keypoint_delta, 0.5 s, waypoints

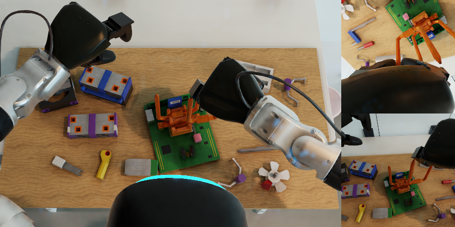R 84 669 306, 6 95 30, -94 -5 35, 7, tips -29 79 132, -26 92 124, -56 40 57. L -94 634 388, 43 82 37, 65 -57 51, 27, tips 2 65 132, 5 99 134, 43 42 57. Camera 859, -1 92 38, 100 1 0

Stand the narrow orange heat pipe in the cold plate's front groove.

R462517522491502493503504486t500500500i500500500 L500500500503497503496503497t500501500i500499500
